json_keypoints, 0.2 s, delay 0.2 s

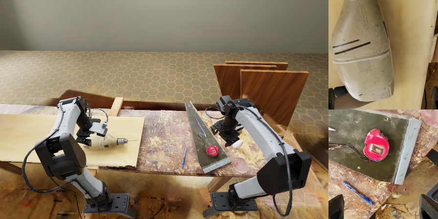R 242 -266 194, -1 0 -100, -86 -51 1, 76. L 287 409 166, -5 1 -100, -99 9 5, 97. Camera -113 11 838, 66 1 -75, -1 -100 -2
{"right": {"points": [242.6, -266.3, 313.7, 283.2, -241.7, 193.4, 200.5, -291.0, 193.9]}, "left": {"points": [292.6, 408.1, 285.8, 228.7, 414.3, 168.6, 345.6, 403.9, 163.3]}}

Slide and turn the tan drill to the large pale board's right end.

{"right": {"points": [242.5, -266.3, 313.6, 283.2, -241.6, 193.4, 200.5, -291.0, 193.8]}, "left": {"points": [294.2, 409.1, 315.8, 235.2, 415.0, 195.9, 352.8, 403.5, 195.7]}}
